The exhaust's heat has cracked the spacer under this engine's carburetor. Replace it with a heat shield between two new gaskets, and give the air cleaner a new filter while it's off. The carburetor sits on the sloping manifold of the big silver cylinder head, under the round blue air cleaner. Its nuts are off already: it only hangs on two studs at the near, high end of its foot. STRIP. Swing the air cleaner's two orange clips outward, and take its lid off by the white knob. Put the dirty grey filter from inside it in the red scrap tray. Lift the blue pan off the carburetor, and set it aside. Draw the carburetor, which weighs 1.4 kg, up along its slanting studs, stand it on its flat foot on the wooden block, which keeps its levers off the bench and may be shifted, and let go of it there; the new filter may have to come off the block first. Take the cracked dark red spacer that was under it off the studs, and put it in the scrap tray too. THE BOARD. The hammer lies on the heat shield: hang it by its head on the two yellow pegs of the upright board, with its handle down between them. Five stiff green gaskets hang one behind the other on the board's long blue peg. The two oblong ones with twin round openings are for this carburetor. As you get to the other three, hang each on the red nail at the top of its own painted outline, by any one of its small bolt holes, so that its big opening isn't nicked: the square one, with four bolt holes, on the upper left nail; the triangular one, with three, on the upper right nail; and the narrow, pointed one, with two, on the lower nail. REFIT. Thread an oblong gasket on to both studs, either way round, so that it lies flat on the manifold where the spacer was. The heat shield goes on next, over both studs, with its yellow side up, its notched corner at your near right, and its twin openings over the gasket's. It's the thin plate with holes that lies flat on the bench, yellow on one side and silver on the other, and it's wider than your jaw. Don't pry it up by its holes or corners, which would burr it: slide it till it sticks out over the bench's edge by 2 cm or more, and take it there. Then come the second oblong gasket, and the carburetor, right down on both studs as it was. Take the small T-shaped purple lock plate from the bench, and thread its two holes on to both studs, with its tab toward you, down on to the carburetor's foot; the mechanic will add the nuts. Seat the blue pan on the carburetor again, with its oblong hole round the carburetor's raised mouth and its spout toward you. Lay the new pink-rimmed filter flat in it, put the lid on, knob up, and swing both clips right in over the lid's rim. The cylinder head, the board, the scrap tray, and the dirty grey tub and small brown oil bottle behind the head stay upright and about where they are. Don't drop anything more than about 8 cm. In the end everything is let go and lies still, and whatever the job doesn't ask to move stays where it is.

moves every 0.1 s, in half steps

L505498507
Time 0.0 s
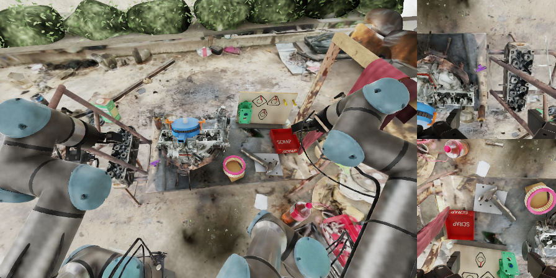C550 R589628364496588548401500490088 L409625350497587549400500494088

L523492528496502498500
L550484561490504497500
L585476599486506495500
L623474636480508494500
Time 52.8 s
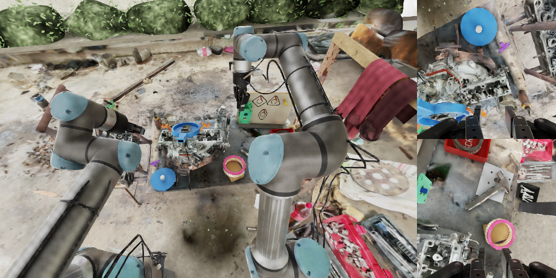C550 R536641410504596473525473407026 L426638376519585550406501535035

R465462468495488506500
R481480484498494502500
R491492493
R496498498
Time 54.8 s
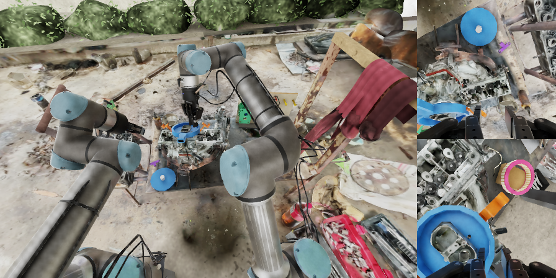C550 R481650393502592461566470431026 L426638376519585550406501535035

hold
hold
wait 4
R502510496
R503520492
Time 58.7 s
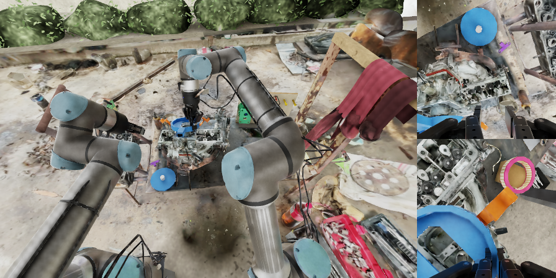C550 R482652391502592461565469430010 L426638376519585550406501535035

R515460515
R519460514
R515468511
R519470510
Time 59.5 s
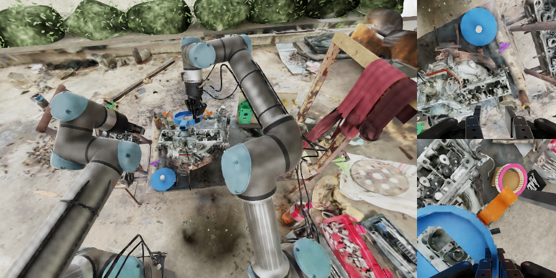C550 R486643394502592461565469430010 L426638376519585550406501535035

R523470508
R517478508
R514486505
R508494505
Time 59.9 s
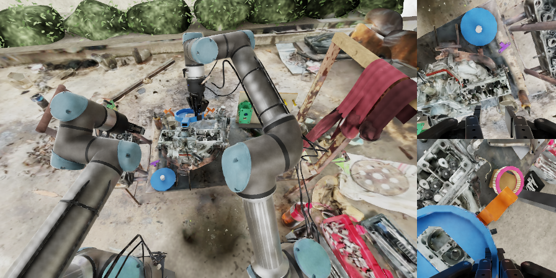C550 R488640394502592461565469430010 L426638376519585550406501535035

R506498505
R504500504
R502502502
hold
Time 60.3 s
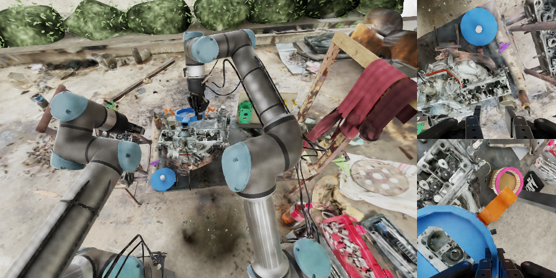C550 R488640395502592461565469430010 L426638376519585550406501535035

hold
R507504507500502500491
R528504519504514496491
R559508536509528493491
R599512554513548489491
R640514566520568484491
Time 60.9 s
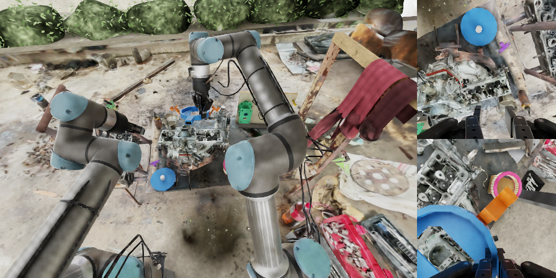C550 R493641398501593463559469425010 L426638376519585550406501535035

R678522573524588480491
R712530573526602478491
R737538561528614477491
R755546545530622477491
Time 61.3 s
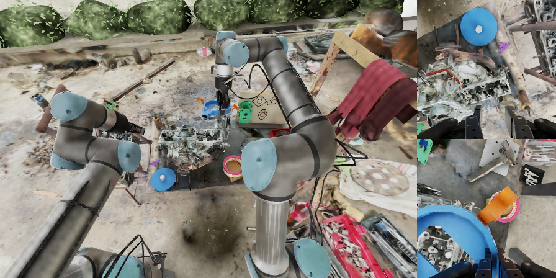C550 R518645408496597474519475405010 L426638376519585550406501535035

R698536527524596482491
R702542509524598482491
R700546493524600482491
R707552480524604482491
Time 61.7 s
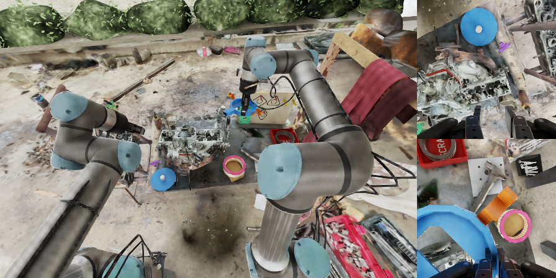C550 R544650410496599486476485404010 L426638376519585550406501535035

R702556467524604484491
R683554459523596486491
R651548458519582490491
R612536465515562491491
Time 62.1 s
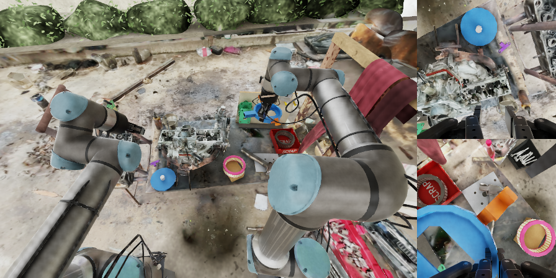C550 R566657406498600496439496421010 L426638376519585550406501535035

R571524473511540495491
R540512484506524497491
R519506490504512498491
R509502495502506500491
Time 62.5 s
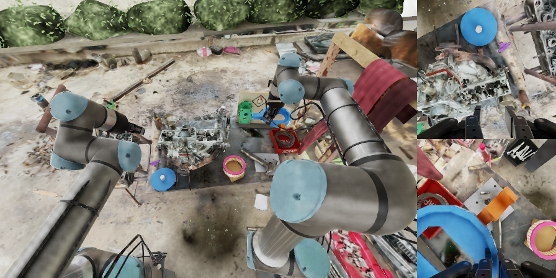C550 R573659404500600500430500429010 L426638376519585550406501535035

R504500496
hold
hold
R497514506
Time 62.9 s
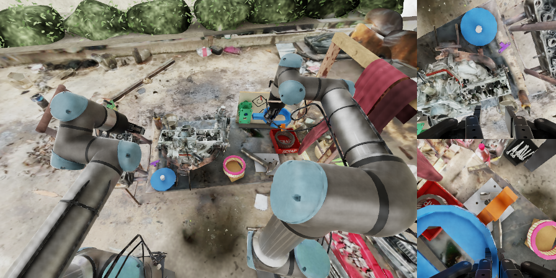C550 R573659404500600500429500430010 L426638376519585550406501535035

R494554524
R488614543
R478682560
R470736565
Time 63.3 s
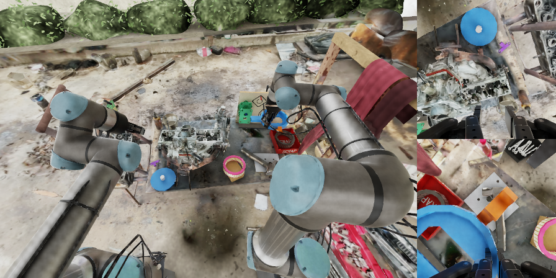C550 R572670408499600500429500430010 L426638376519585550406501535035

R473698552
R468716541
R465716527
R464712515
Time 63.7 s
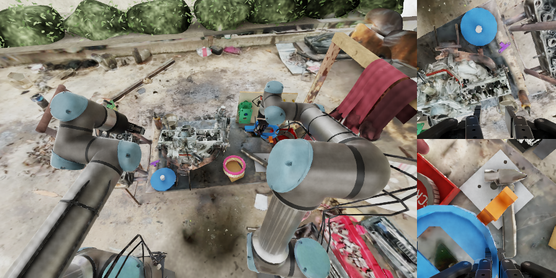C550 R570693413499600500429500430010 L426638376519585550406501535035

R469678507
R478624500
R486576499
R490542497
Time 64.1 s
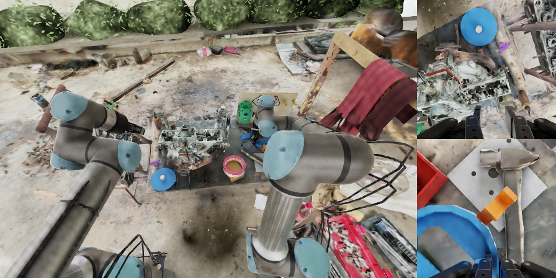C550 R566713414499600500429500430010 L426638376519585550406501535035

R494522499
R496512500
R496508500
R498504500
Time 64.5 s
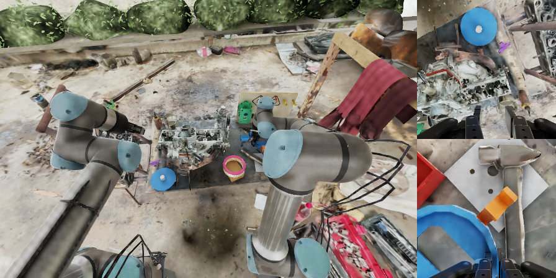C550 R566715414499600500429500430010 L426638376519585550406501535035

hold
hold
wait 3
R499506510
R498512520
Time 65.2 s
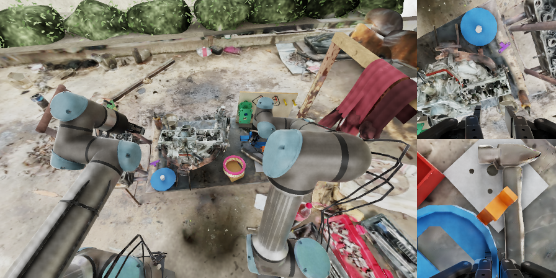C550 R566715414499600500429499430010 L426638376519585550406501535035

R497520528
R497524534
R498528538
R499522532
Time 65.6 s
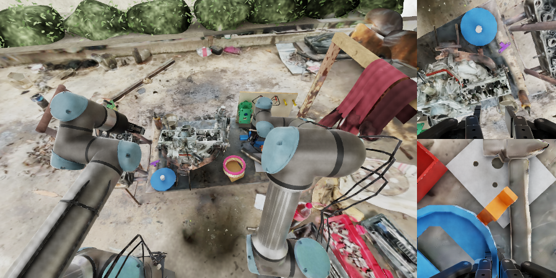C550 R565718418499600500429499430010 L426638376519585550406501535035

R499524532
R497526532
R497528534
R497532532
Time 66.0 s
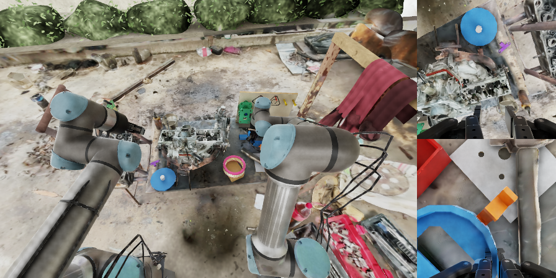C550 R565721422499600500429499430010 L426638376519585550406501535035

R497536530
R498532524
R498530518
R499528514
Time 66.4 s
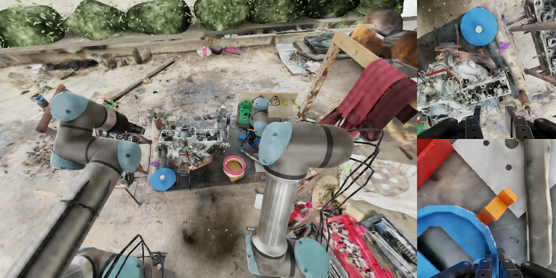C550 R565725424499600500429499430010 L426638376519585550406501535035

R499522508
R499516506
R500510504
R500506502
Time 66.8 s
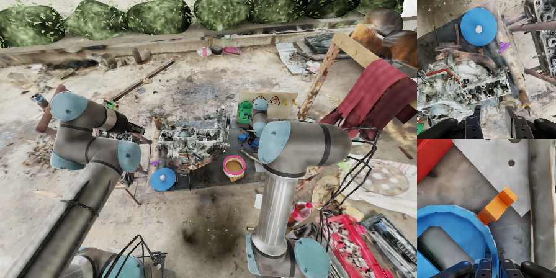C550 R565727425499600500429499430010 L426638376519585550406501535035

R500504502500500500514
R500502502500500500513
R500502502500500500513
R500500502500500500513
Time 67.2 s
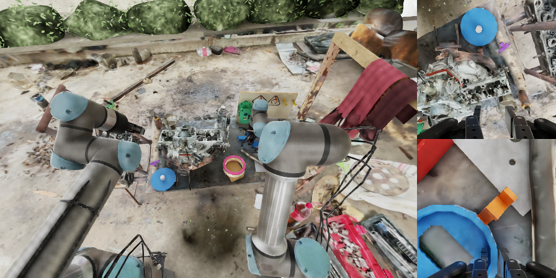C550 R565727426499600500429500430021 L426638376519585550406501535035

hold
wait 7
R500490498
R500480500
R500468500500500500505
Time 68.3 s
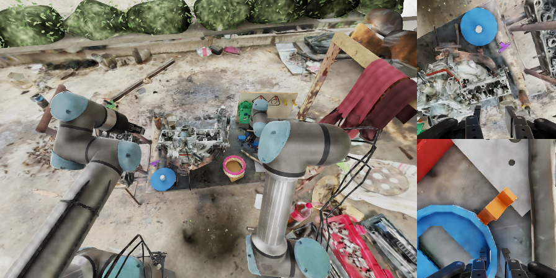C550 R565727425499600499429499430023 L426638376519585550406501535035

R502456502502500500505
R502456502502500500505
R502454500502500500510
R500454500500500500505
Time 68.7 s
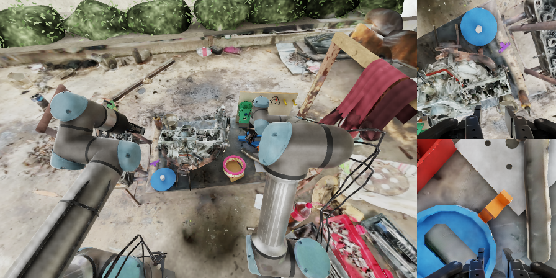C550 R565722425499600500429499430028 L426638376519585550406501535035

R502464500500500500505
R502474502500500500505
R502484502
R502490502
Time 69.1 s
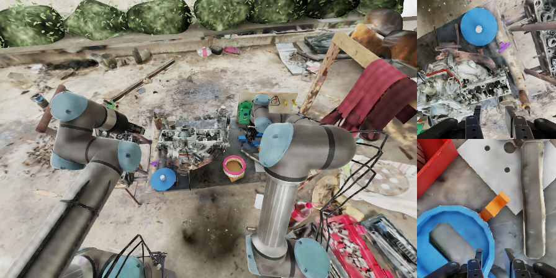C550 R565719425499600499429499430033 L426638376519585550406501535035

R502494502
R502496502
R502496502
hold
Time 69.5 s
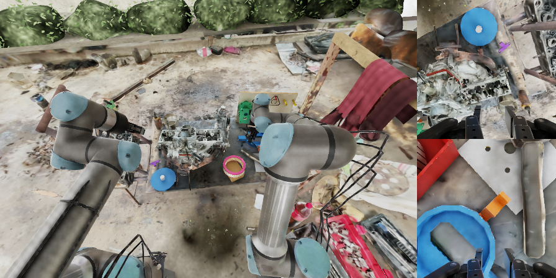C550 R565719425499600500429499430033 L426638376519585550406501535035

R491496493500502498500
R464488474496506500500
R425474447490514497500
R382460408484520496500
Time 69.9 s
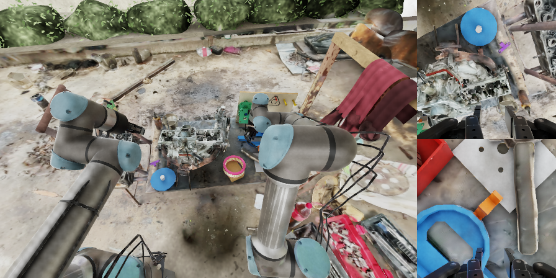C550 R561717423500600498427499431033 L426638376519585550406501535035

R348446373480528494500
R327434339477532492500
R360448364481526492500
R360442346479528488500
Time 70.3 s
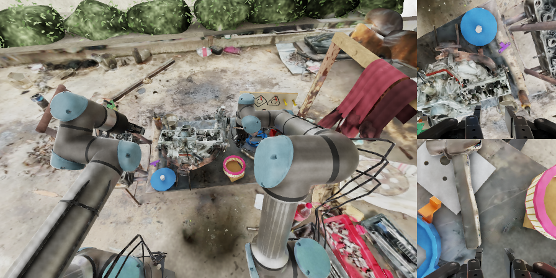C550 R543710408502600490420496441033 L426638376519585550406501535035

R366440330479530486500
R367436314480532482500
R378436311480532480500
R398442327484528480500
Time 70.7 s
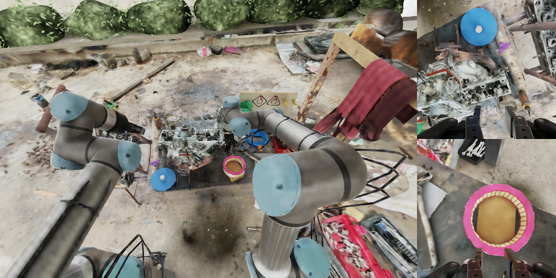C550 R527702387506598482413496452033 L426638376519585550406501535035

R427456364487520485500
R453472407491514489500
R473486443495508493500
R487494469496504496500
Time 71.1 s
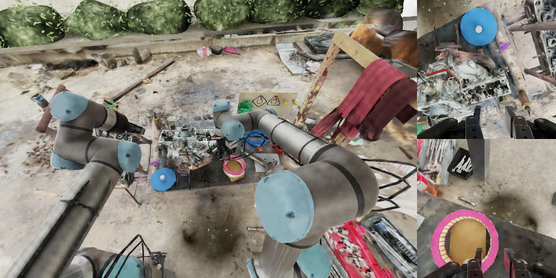C550 R520697375510597477409499458033 L426638376519585550406501535035

R494500483
R497502490
R499502494
R498504496
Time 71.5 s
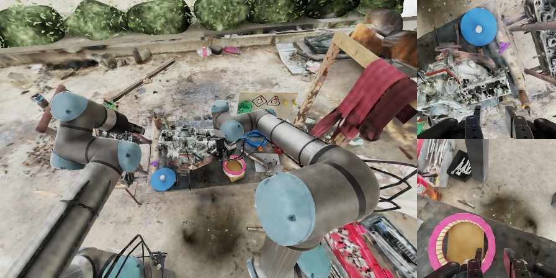C550 R519697373510597476409500459033 L426638376519585550406501535035

hold
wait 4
R502510500
R502518498
R502524498
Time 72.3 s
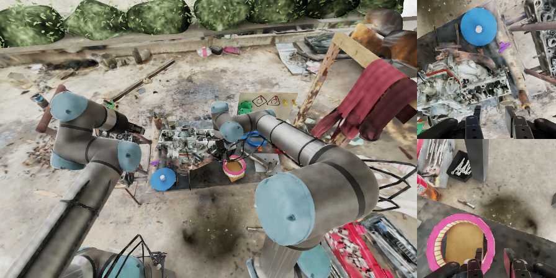C550 R519698373511597476409500458033 L426638376519585550406501535035

R502528496
R502528498
R502526498
R502522498
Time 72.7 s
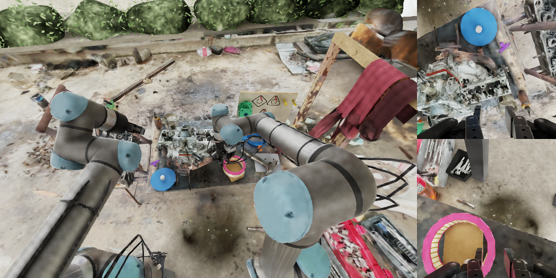C550 R519702372511597476409500458033 L426638376519585550406501535035

R502520498
R502518498
R502518498
R502516498
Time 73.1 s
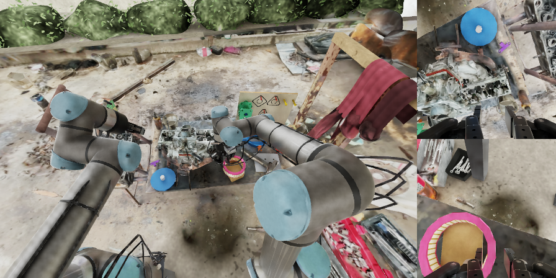C550 R520704372511597476409500458033 L426638376519585550406501535035

R502516498
R502514498
R502512498
R502512498
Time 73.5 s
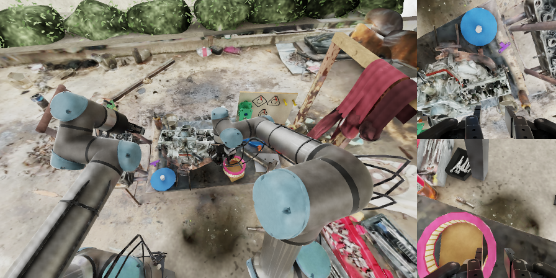C550 R520706372511597476409500458033 L426638376519585550406501535035

R502510498
R502510500
R502508500
R502508500
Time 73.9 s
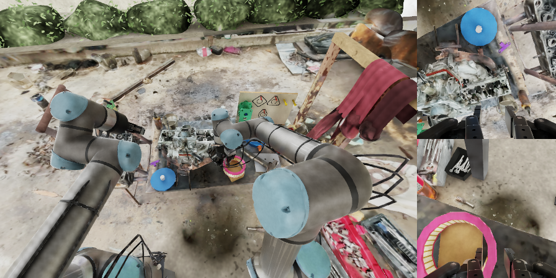C550 R520707372511597476409500458033 L426638376519585550406501535035

R500508500
R500508500
R500508500
R500508498
